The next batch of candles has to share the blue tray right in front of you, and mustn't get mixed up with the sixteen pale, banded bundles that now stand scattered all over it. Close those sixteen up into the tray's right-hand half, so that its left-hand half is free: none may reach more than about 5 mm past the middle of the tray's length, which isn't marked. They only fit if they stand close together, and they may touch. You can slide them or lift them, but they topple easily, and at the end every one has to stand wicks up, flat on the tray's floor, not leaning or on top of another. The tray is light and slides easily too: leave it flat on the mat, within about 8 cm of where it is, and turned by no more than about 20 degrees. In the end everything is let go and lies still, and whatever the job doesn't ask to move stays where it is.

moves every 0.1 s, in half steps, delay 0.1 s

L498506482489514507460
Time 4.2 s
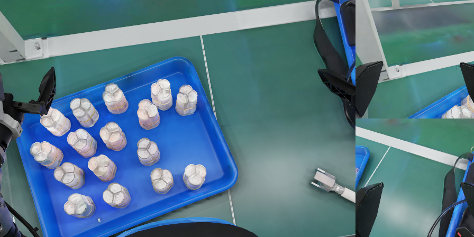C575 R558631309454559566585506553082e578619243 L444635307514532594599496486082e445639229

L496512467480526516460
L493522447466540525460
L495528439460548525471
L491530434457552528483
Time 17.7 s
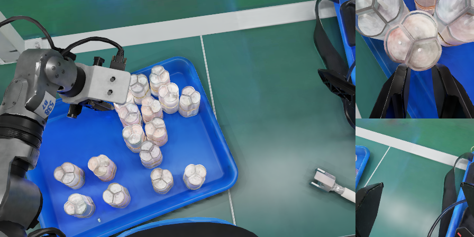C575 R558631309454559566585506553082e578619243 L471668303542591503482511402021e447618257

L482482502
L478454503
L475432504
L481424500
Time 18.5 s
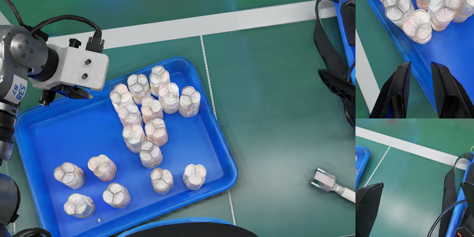C575 R558631309454559566585506553082e578619243 L463651302540592502482510402021e441611254

L467496428492496497500
L466504408491498497500
L460502400491496497500
L455498396492496497500
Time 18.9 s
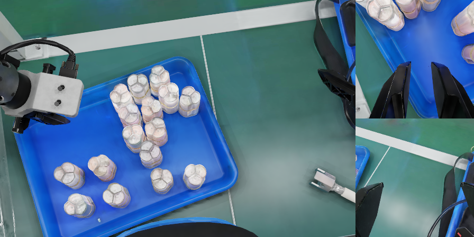C575 R558631309454559566585506553082e578619243 L454651287539592499485505401021e431606243

L457498397493496496500
L468496420496498494500
L479496442497500495500
L494496473
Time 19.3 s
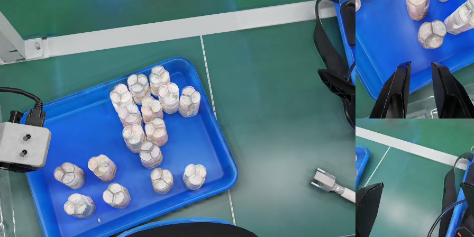C575 R558631309454559566585506553082e578619243 L447651272539592497487502401021e425602230

L498498487
L501500496
L497500495
L497500497
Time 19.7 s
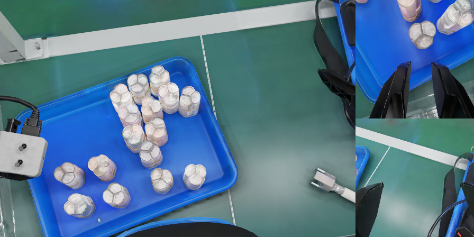C575 R558631309454559566585506553082e578619243 L447651271539592497486502401021e425601228

L497502495
L497502497
L497502497
L497502497
L499502496
L499502496
L497502497
L497502497
L499516497493506496500
L503530499489516494500
L498558499491514497500
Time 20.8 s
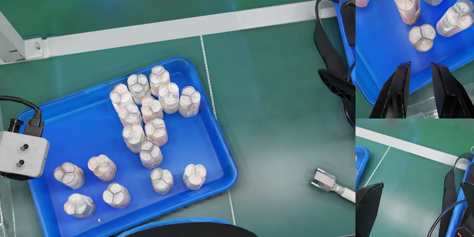C575 R558631309454559566585506553082e578619243 L449652272542590493481501402021e426603230

L491576497493506502500
L490580492
L492576493
L503556491
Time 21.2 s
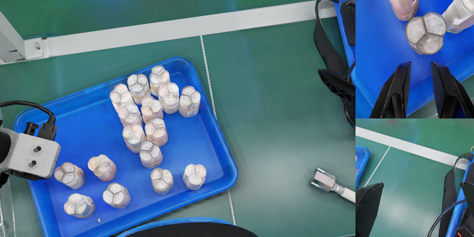C575 R558631309454559566585506553082e578619243 L448665272542590490478499403021e427609233

L513540487
L523522487497492501500
L533514490497490501500
L544508494497482501500
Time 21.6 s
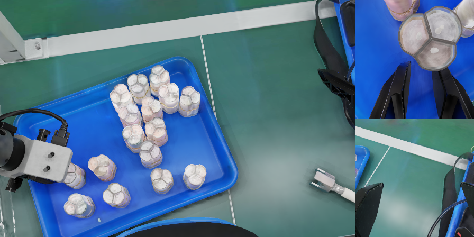C575 R558631309454559566585506553082e578619243 L453669271541591491479500402021e427611233

L550506496497476501500
L557506494496470501500
L563506496494468498500
L566506497494468498500
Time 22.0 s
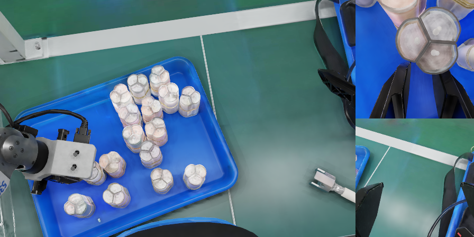C575 R558631309454559566585506553082e578619243 L462669272541591497493500400021e428612234

L566504499494468498500
L563504502496470501500
L560502503496470501500
L554502503497474501500
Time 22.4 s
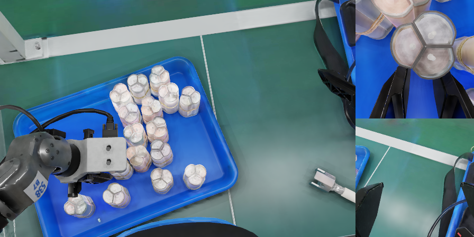C575 R558631309454559566585506553082e578619243 L474670273542591503510499400021e430616237

L544504502497476501500
L533504503497482501500
L527502503498486499500
L516502501498492499500
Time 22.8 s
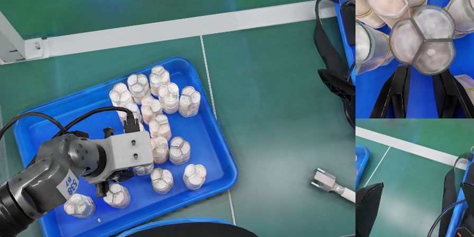C575 R558631309454559566585506553082e578619243 L481670275541591507521499402021e434620241

L515502501
L497490495
L485478493
L478450490
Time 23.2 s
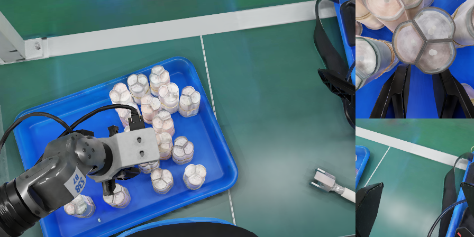C575 R558631309454559566585506553082e578619243 L481668275540591509523499403021e434619242

L482430490
L481424487
L480430483494502498500
L472448476494504498500
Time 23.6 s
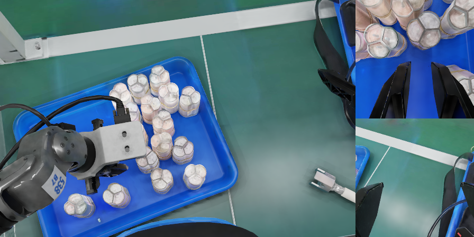C575 R558631309454559566585506553082e578619243 L477655275541591509522500402021e430613240

L465464471496506499500
L445484456496508499500
L430494445496510499500
L414500435499514497500
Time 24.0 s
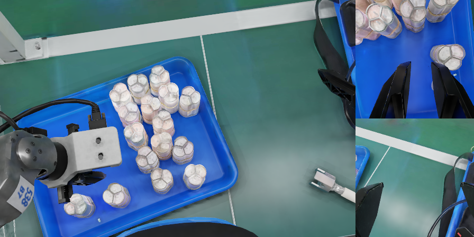C575 R558631309454559566585506553082e578619243 L467651268539592506520497402021e427603231

L412496436502518494500
L431494454504516493500
L453490471508514490500
L480498485503506491500
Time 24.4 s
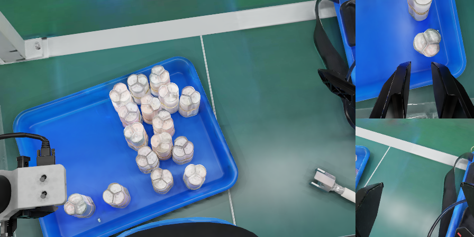C575 R558631309454559566585506553082e578619243 L453651258540591503510499400021e427588218

L487502487
L499504491
L496506492496496499500
L494506492496496501500
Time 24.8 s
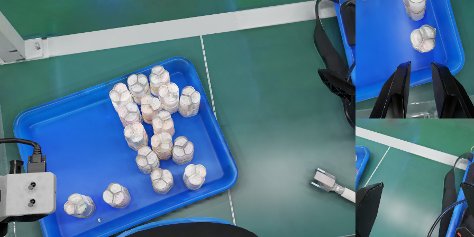C575 R558631309454559566585506553082e578619243 L453650258542591504508500400021e428586217

L494506492496496501500
L494506492494496500500
L494506494494496500500
L494506492494496500500
L491504495496496501500
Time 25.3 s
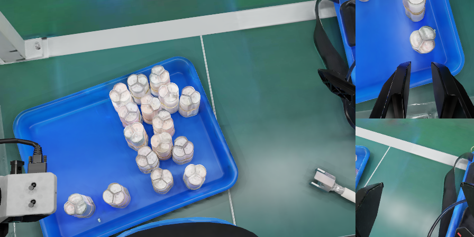C575 R558631309454559566585506553082e578619243 L453651258543590503508500400021e427586217

L492504493497496501500
L492504493497496501500
L494506494496496501500
L496506492494496500500
